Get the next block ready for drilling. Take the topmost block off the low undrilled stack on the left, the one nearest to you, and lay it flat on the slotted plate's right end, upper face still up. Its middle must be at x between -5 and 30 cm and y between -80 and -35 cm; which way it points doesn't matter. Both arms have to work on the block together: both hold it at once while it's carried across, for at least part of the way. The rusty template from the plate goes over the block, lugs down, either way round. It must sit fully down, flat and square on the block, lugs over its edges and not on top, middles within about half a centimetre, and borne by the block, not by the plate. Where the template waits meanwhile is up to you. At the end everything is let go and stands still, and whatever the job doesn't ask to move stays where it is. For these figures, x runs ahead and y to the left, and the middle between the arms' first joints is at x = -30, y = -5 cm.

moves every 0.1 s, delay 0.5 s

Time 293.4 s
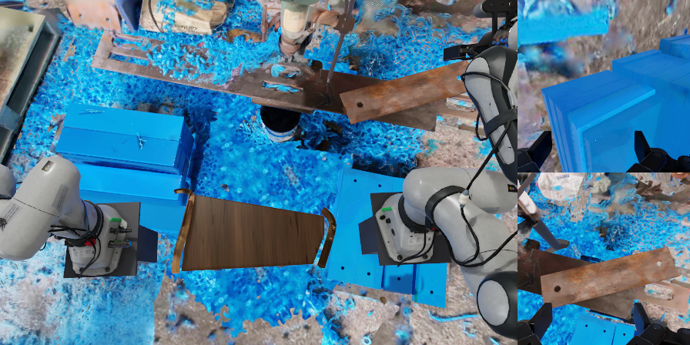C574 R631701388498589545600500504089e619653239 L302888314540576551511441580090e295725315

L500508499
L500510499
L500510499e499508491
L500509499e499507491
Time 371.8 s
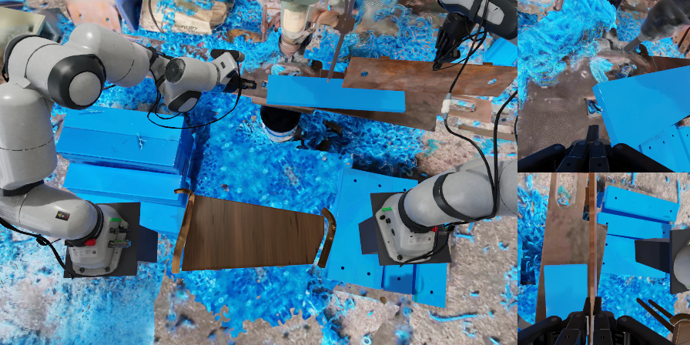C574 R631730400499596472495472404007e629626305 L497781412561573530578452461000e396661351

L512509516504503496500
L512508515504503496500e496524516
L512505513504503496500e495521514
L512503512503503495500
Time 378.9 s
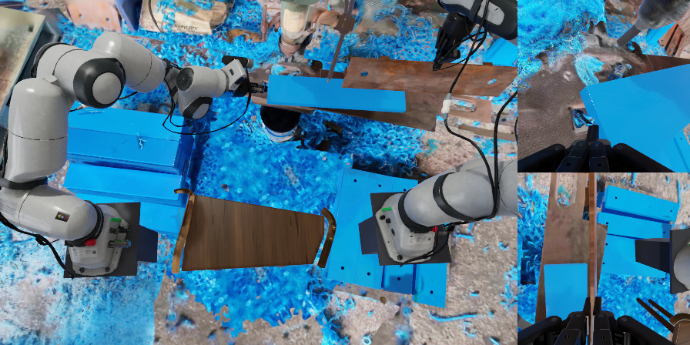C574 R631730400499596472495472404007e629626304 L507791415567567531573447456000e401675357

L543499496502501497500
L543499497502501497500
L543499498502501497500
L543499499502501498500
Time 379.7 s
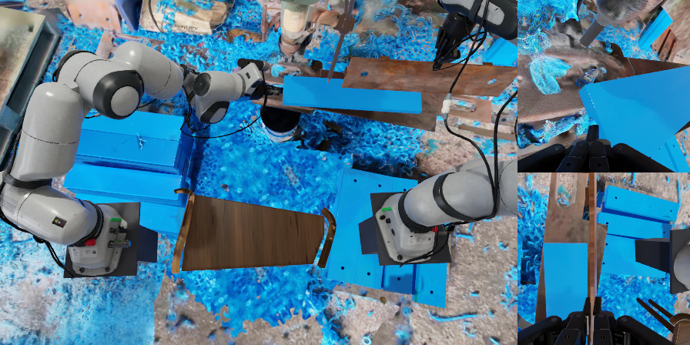C574 R631730400499596472495472404007e629626304 L522791413570564532571445455000e411681355

L543499500502500497500
L542499501502500497500
L542499501502500498500
L542499501502500498500
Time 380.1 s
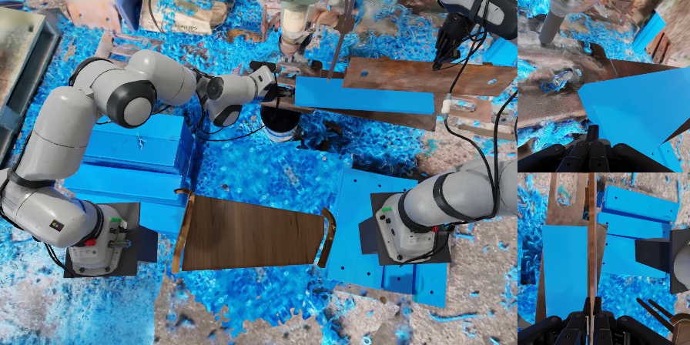C574 R631730400499596472495472404007e629626304 L535791412572561533569444454000e418686352

L542499502502500498500
L541499502502500498500
L540500502502500498500
L538500503502500498500
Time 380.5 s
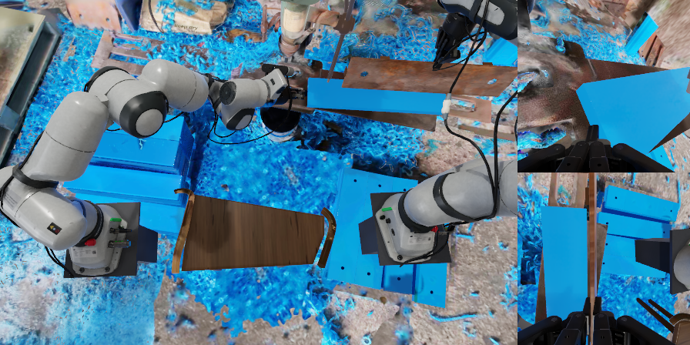C574 R631730400499596472495472404007e629626304 L544791411574558533567442453000e423692349

L536500503
L530500504501500498500
L526500505
L517500506
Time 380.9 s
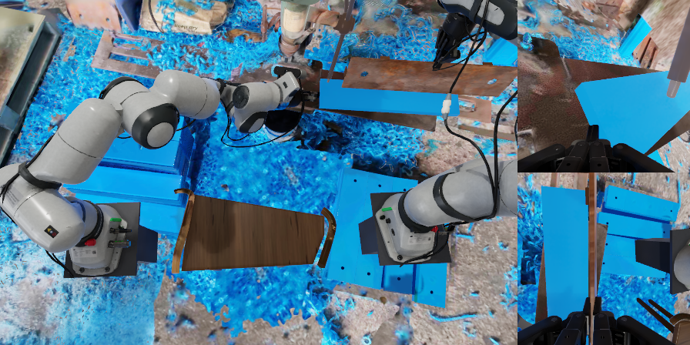C574 R631730400499596472495472404007e629626304 L555790409575556534565441452000e428699346

L510500506
L492496500498499503500
L476493494496499506500
L463490488495499509500
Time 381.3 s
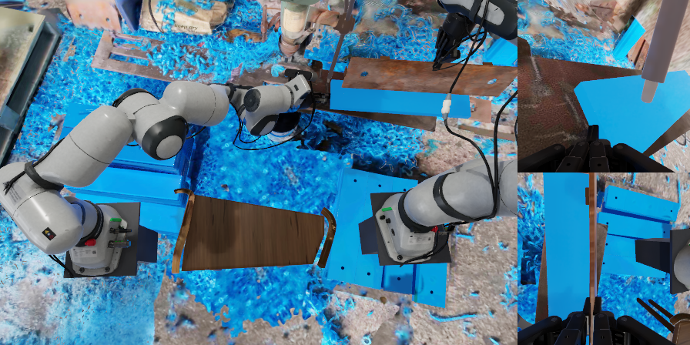C574 R631730400499596472495472404007e629626304 L565790408577554535564440451000e432706342

L450487483494500511500
L442483480494500513500
L439481479493499513500
L446480484494499510500
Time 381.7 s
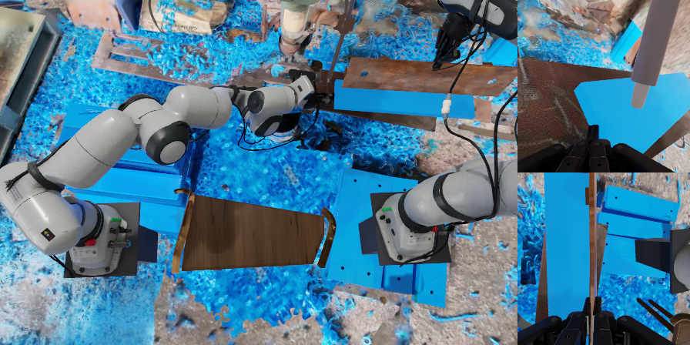C574 R631730400499596472495472404007e629626304 L567790408578552535563440451000e433708341

L451479485494498509500
L456481486495498508500
L460483487495498507500
L464484488495498506500
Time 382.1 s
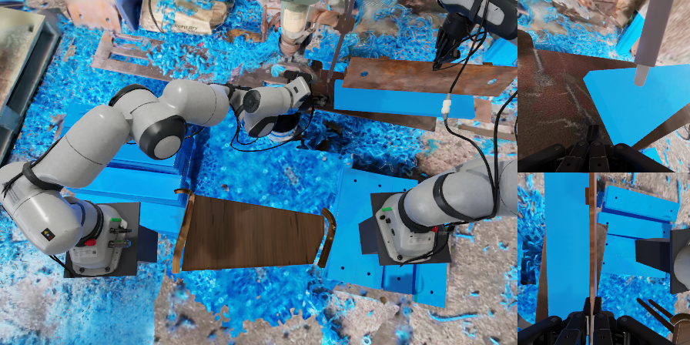C574 R631730400499596472495472404007e629626304 L560790404574558533567443451000e432698341

L468484490496498506500
L471484492496498505500
L473484493496499505500e484465497
L474484493496499505500
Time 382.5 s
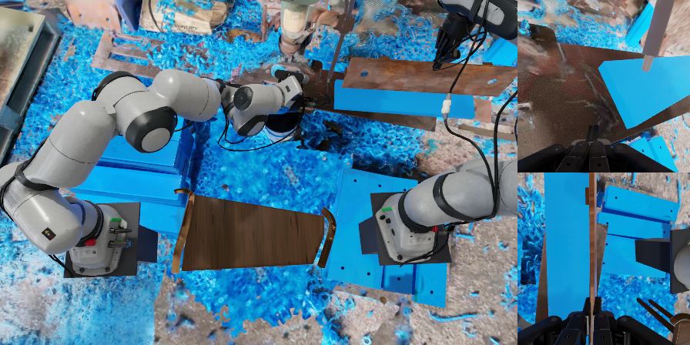C574 R631730400499596472495472404007e629626304 L550788401569565532571447453000e429685341

L474484493496499505500
L475484493497499504500
L479484493497499503500
L481485494497499503500
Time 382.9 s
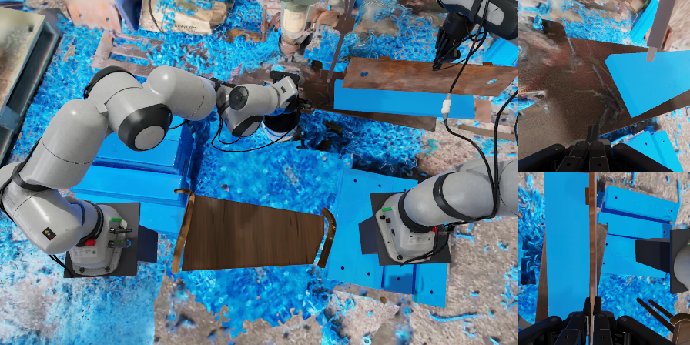C574 R631730400499596472495472404007e629626304 L546787399567567531572448454000e427680340

L484485495497499503500
L485486496497498502500
L485486497497498502500
L486486497497498502500
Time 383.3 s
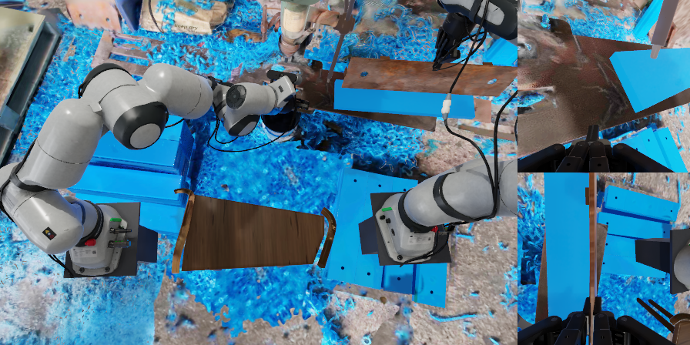C574 R631730400499596472495472404007e629626304 L543787398566569530573450454000e426677340

L487487496498499502500
L490488496
L494491495
L497496495
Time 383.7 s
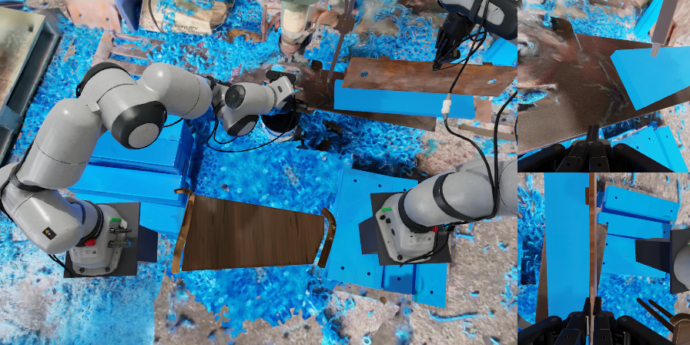C574 R631730400499596472495472404007e629626304 L542786398566569530574450455000e426676340

L500500497
L502503499
L503503502
L504502503
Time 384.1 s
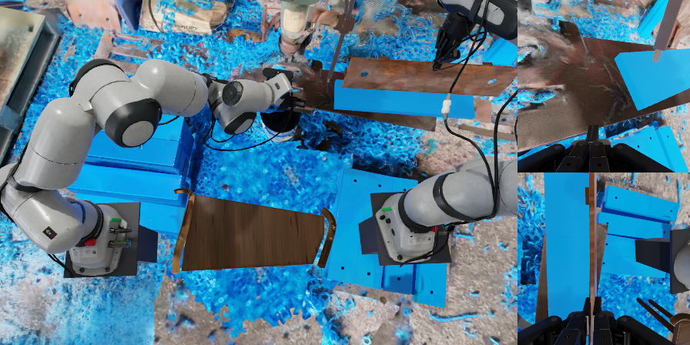C574 R631730400499596472495472404007e629626304 L538783398564571530575450457000e424672339

L504501503
L504501503
L504501503
L504501503
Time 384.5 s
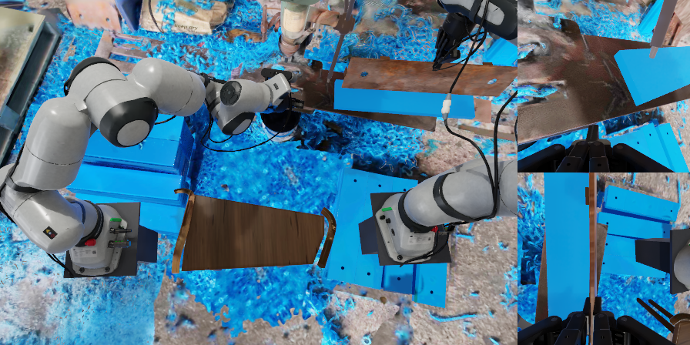C574 R631730400499596472495472404007e629626304 L538783396563572529575451457000e423670339

L504501503
L504501503
L504502503
L503502503
L502502502
L502501501
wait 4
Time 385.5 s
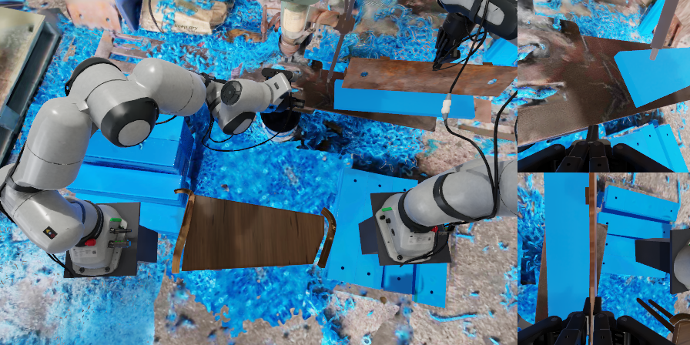C574 R631730400499596472495472404007e629626304 L538783397564571529575450457000e423670339

R500510499
R500521498500501500493
R501532498
R501541498500503500493
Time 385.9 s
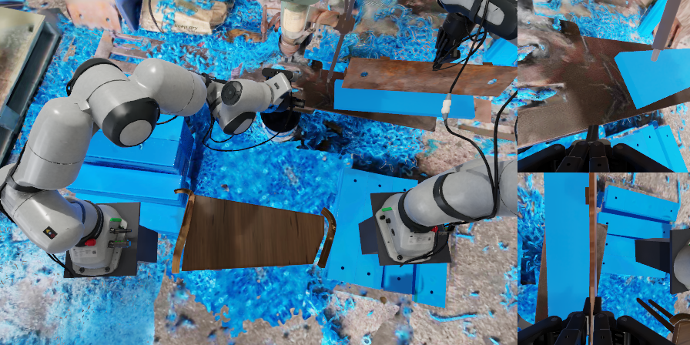C574 R631730399499596472495472404007e629626304 L539783397564571529575450457000e424671339

R502545499500503500493
R502546500499504500493
R501546502
R500544503
R498533503
R497529503
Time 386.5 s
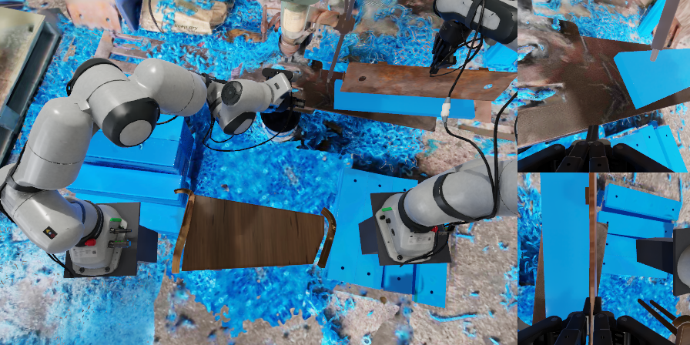C574 R630738398499596472494472404007e628626306 L539783397564571529575450457000e424671339

R497526502
R497525501501501503493
R498525500500500503493
R498520498500500503493
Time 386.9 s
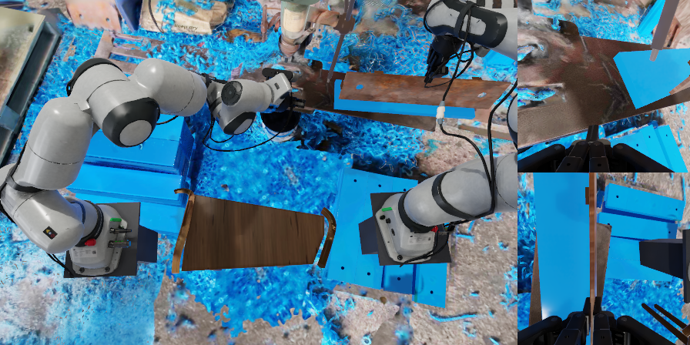C574 R631749398500596472492472404007e627627310 L539783397564571529575450457000e424671339

R498519498500500503493
R498517498500500503493
R498515498500500504493
R498515498500500504493
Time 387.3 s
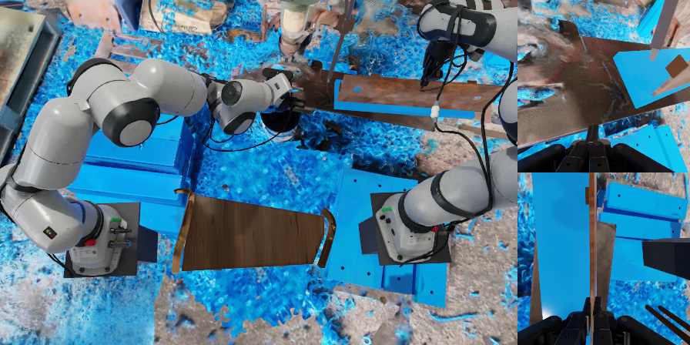C574 R631754399501596472491472404007e625627314 L539783397564571529575450457000e424671339

R498517498500500504493
R498515498500500503493
R499516497500500503493
R499516497499500503493
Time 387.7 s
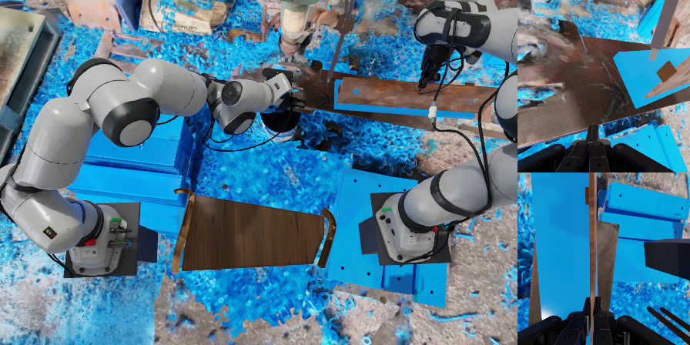C574 R631757399501596472491472404007e624627316 L539783397564571529575450457000e424671339

R499514497500500503493
R499513496500500503493
R499512496500500503493
R499512496499501503493
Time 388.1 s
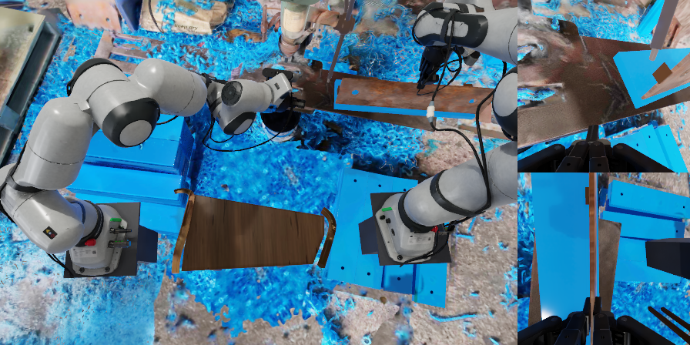C574 R631759399501596472491473404007e624628317 L539783397564571529575450457000e424671339

R499512496499501503493
R499512496499501503493
R500511496
R500511496
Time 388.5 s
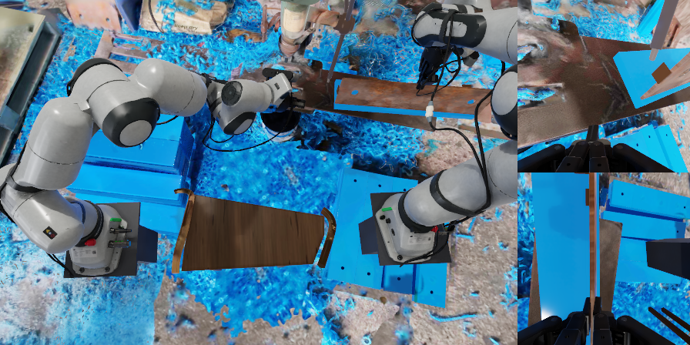C574 R631760399501596472491473404007e623628318 L539783397564571529575450457000e424671339

R500511496
R500511496
R500511496
R501512501497500499493
R501514506495500499493
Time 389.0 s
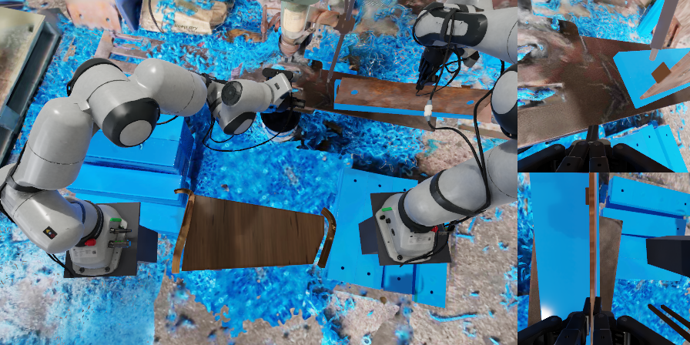C574 R631760399498596473491472404007e623628318 L539783397564571529575450457000e424671339

R501514510491499500493
R501515512488499499493
R502516515484499499493
R502516517482499498493
R502516517480499499493
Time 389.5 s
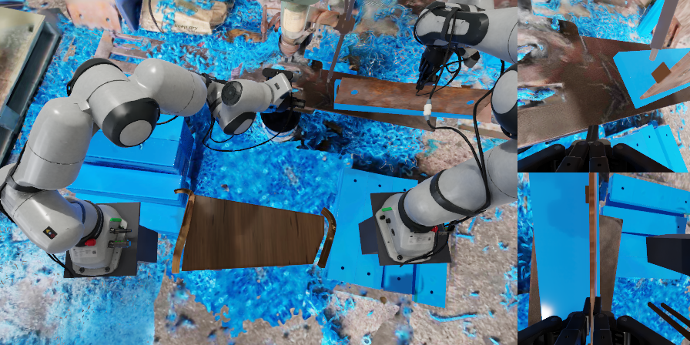C574 R631760399497596473491472404007e623628319 L539783397564571529575450457000e424671339

R502517517479499499493
R502517517479499499493
R502517516479499499493
R502517514479500500493
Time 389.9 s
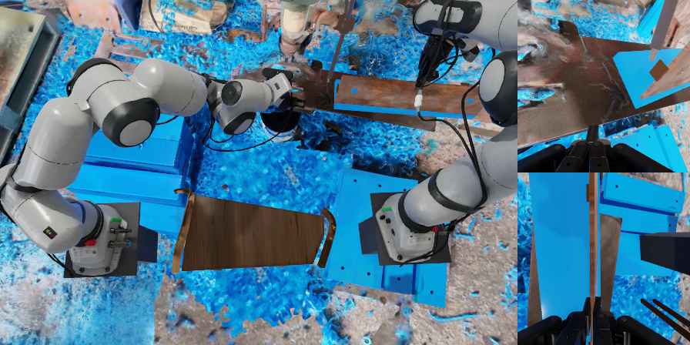C574 R631760403495593463492463408007e619631329 L539783397564571529575450457000e424671339

R502517513479500500493
R502517511479500500493
R502517510479500500493
R502517509479500501493
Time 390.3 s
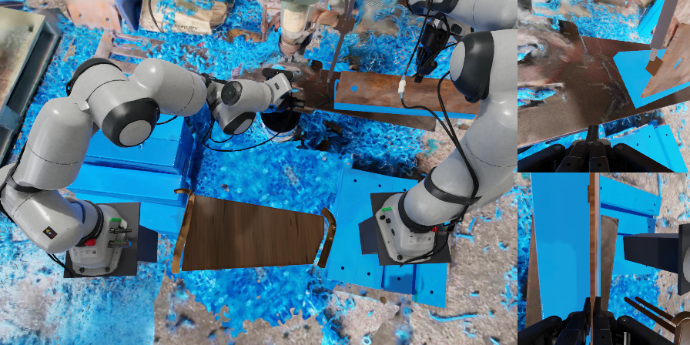C574 R631762407495586449493449414007e614638342 L539783397564571529575450457000e424671339

R502517508479501501493
R503518508484501501493
R503519509488501500493
R503521509493501500493
